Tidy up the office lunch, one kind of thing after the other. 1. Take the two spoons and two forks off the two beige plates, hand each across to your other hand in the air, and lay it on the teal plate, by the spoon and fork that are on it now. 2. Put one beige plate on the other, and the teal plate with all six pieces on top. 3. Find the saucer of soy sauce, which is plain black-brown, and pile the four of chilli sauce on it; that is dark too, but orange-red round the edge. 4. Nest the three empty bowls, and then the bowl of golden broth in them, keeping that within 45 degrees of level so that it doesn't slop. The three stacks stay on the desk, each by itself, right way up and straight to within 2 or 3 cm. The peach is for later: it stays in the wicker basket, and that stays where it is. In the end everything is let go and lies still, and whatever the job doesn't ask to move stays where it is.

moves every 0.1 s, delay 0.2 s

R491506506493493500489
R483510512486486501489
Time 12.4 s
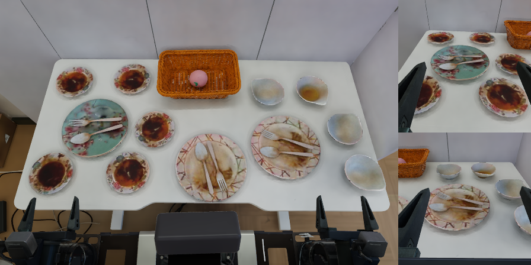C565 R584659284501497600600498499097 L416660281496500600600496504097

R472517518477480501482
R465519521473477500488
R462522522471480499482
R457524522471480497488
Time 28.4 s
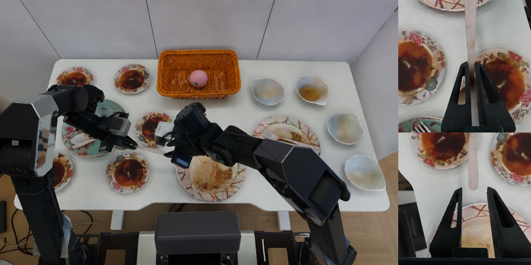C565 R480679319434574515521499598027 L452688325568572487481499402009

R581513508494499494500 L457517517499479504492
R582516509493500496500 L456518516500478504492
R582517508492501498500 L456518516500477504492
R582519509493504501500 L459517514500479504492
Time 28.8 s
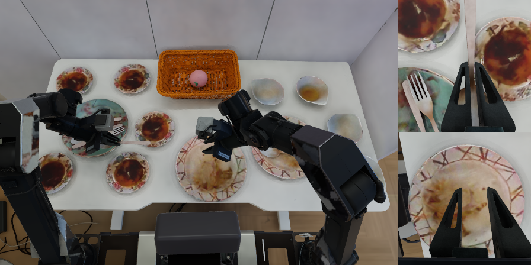C565 R508682323440579507515503599027 L437694332565576503508497400009

R581520510493506503500 L462515513501481503492
R580523510495507504500 L469512510501484502492
R579524511497509504500 L474511508501487502492
R577525511499510504500 L485506504500493501492
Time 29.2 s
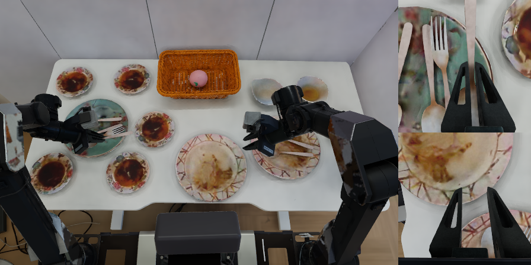C565 R538687329438578503515508599027 L422700337558579521534500406009

R573523512501509505500 L493503501500497500492
R567521512503509504500 L498501500
R561520514505509503500 L498501499
R550515512506507502500 L498501499
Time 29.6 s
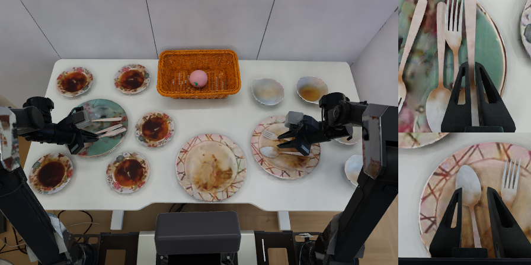C565 R566696335434574510523508597027 L417702338555579526542501409009

R541512510506506502500 L498500500
R522507506503503501500
R508503502
hold
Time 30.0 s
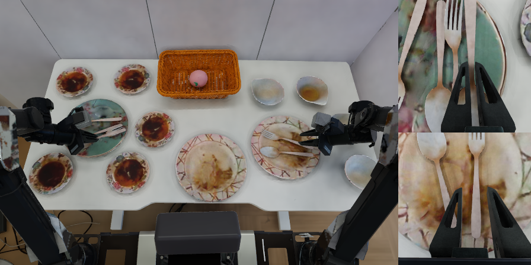C565 R584701339433571521532501595027 L417702338555579526542500409009

hold
hold
R499503500 L499503499
R498507500 L499506498
R497514501 L499514497
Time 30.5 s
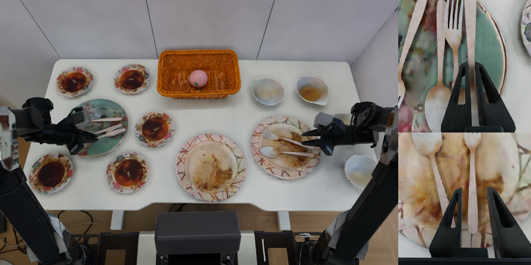C565 R585702340433571522532501595027 L417702338555579526542500409009

R495520500 L499520497
R493524498 L500518497
R493523497 L500512497
R495518497 L500506498499500500514
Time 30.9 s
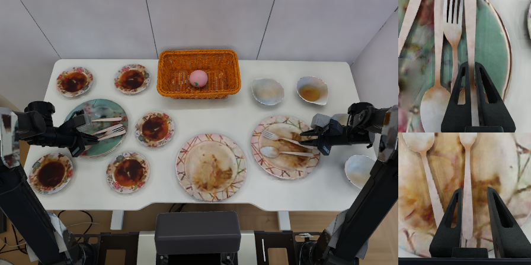C565 R584706342434571523531498595027 L416707338555579527543500410009

R496513497 L500503498499500500508
R497507497499501501472 L500499499499500500505
R498504497499501501472 L500494499
R499501497499500501485 L498486499
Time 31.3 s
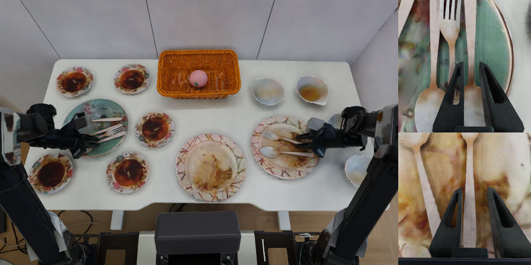C565 R583712342434571523531499595021 L416709337556579526543500410017

R499500497499500500491 L496478500
R499495498499501500491 L509474499500503500500
R500491499499500500491 L523474498499505500500
R499483498 L543474496499509499505
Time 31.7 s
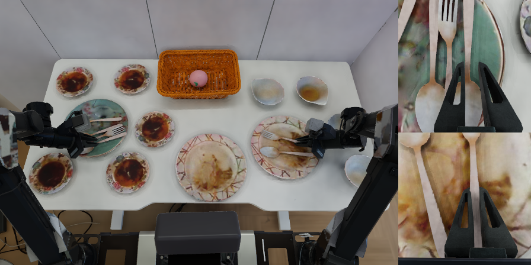C565 R583712341433571523532500595010 L416704336556579525543498410016

R500475500 L555475495499511498505
R487472501500498499491 L567476494499514498505
R474475500498495498491 L572476494499515498500
R455480497496491496491 L578477493501515497500
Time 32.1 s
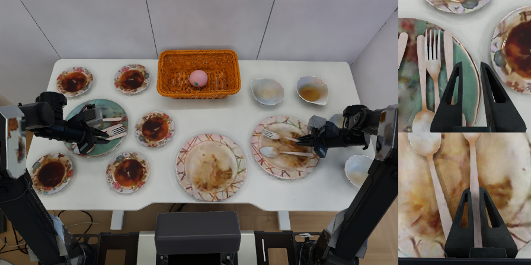C565 R582706340433571521532503595010 L431695335559579517535495406021

R446483496496490495491 L579478493502515497500
R435484495498489496491 L579480493503514496505
R430485494498488496491 L577481493504513496505
R426487494500488496491 L571485493504511496500
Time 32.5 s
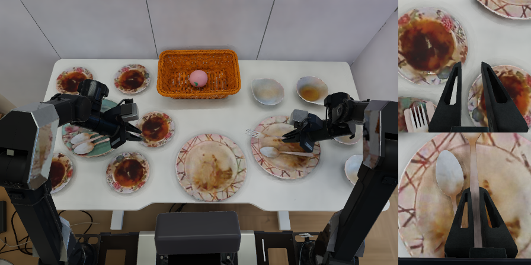C565 R565699338435575510523507597010 L460687334564576507518493402023

R424488495502489496491 L566487494504510496500
R425488496504490499491 L554490495504508496500
R427488496505491501491 L545492495504506496500
R434488496505493503491 L525495496502504498500
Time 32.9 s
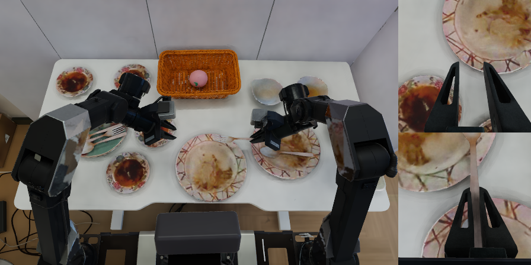C565 R538695335438579500510508599010 L485680333569573502506497400027

R438488496505494504491 L510499498
R450486497504495507491 L502501499
R460486498503496509491
R479492498501498506491
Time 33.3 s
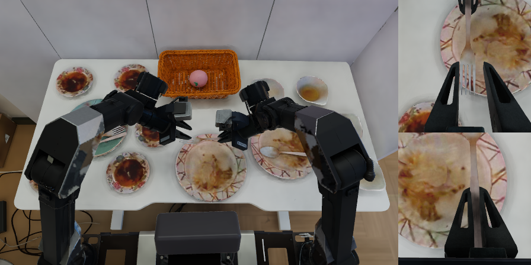C565 R513689333435576500502502600010 L494679332571571500501499400027

R493497500
hold
hold
hold
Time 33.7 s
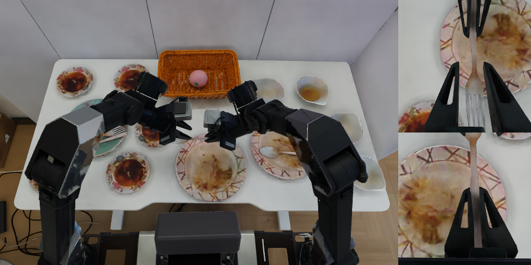C565 R505687332430572499499500600010 L494679332571571500501499400027

R500499502 L502502499
R501500502499500501491 L504505499
R501500501 L507513498
L510520495
L509519494
L506513496
L503505498501500500473
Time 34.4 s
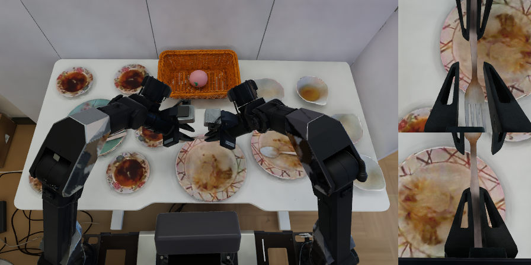C565 R505686332429571499499500600010 L496682333571570501501500400027

L501501499501500500473
L501500499500500500486
L501499499500500500491
R500500500500500500519 L501499499500500500492
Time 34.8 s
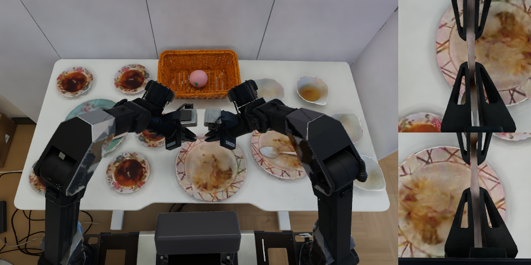C565 R505686332430571499499501600010 L498686332571571501501500400009

R500500500500500500519 L501499499500500500492
R504496500500500500515
R507492500
R515485500 L496500500
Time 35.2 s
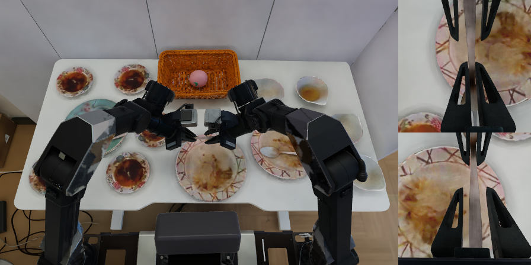C565 R505686332430571498499501600026 L498686332571571501501500400009

R520478500 L492501500
R532482500 L476504505499499501492
R540490499500500499500 L461506511498497503492
R552503497497501498500 L443509518495494504492
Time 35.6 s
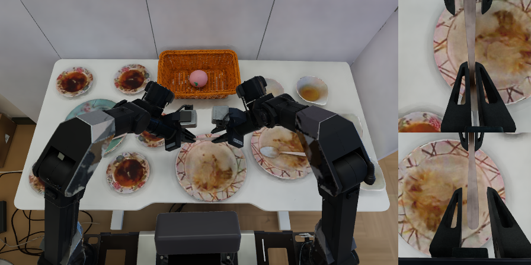C565 R512682332430571497498502600027 L496686331570571500501500400009

R557511495495501497500 L436510520495494504492
R563518494495503498500 L428513523494492503492
R565521493495503499500 L424515525494492502492
R567525492495504499500 L421517526495491501492
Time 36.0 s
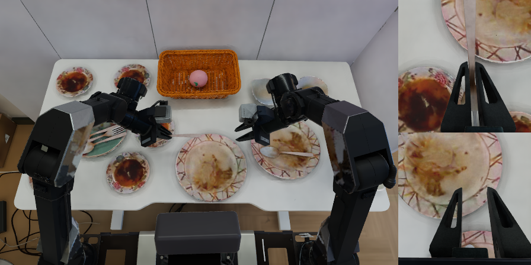C565 R531681333431572497497501600027 L476690336566575500505495400009

R566528492495505500500 L421517526496491499492
R563529492497505501500 L423518525498491498492
R561529492498505501500 L424520526500491497492
R555527492499505501500 L429520525503492497492
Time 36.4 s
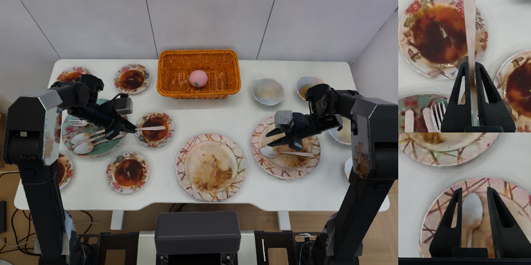C565 R556690332431572498499502600027 L446695343566575502513491401009

R551525493499505501500 L433520523505493498492
R540521493500504501500 L445516518506494499492
R533518495500504501500 L454511516506495500492
R518510497 L475506508503498500492
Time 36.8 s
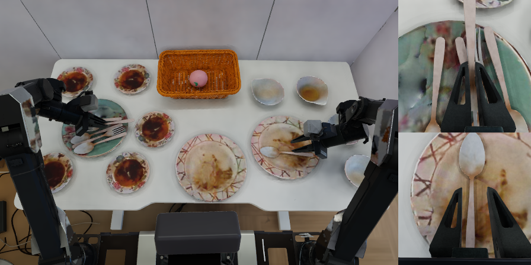C565 R576699331429571502504501600027 L420703351567573511521496402009

R506504498 L490502504
hold
hold
hold
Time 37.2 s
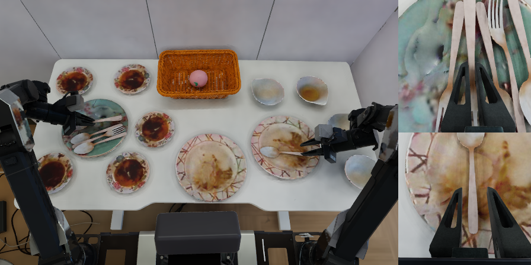C565 R583702330429570505508501600027 L411705354566573516524499403009

hold
hold
hold
hold
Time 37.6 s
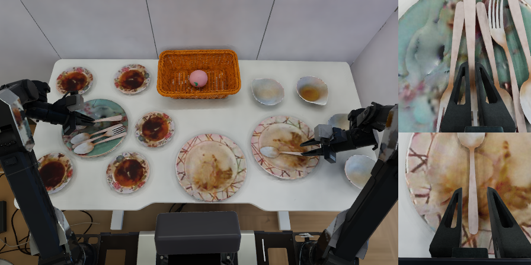C565 R583702330429570505507501600027 L411705354566573516524500403009

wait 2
R499503500 L500502500
R499506500 L500505500
R497512499500499500500 L501513500
R496519498 L501519499
R495523498 L501518498
R495523498 L502512498
R496516497 L501505500500499499514
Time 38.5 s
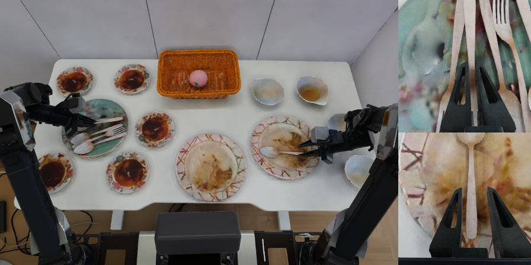C565 R582707331430571505506499600027 L411709354566573516524500403009

R497511497 L501501500500499499508
R498505498499500500472 L500497500500500500505
R499502499500500500472 L500493500
R499500499499500500485 L498484499
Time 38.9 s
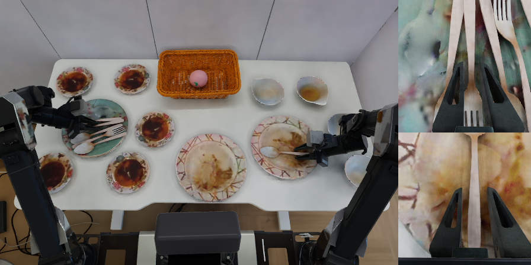C565 R581712330430571504506500600027 L411711354567572516524500403018

R499500499499501500490 L495477500
R499496499500501500490 L504471498500500500500
R499492499500500500490 L513470496499501500500
R499482499 L526468492499503500500
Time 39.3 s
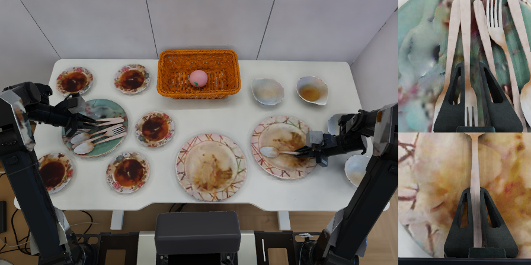C565 R581713330430571504506500600011 L412706353567572515524498403017

R500473500 L537468490499504500500
R486470503499499499490 L546467487499505499505
R472472504498497499490 L550468486499505499505
R451475503497494498490 L555469485501506499505
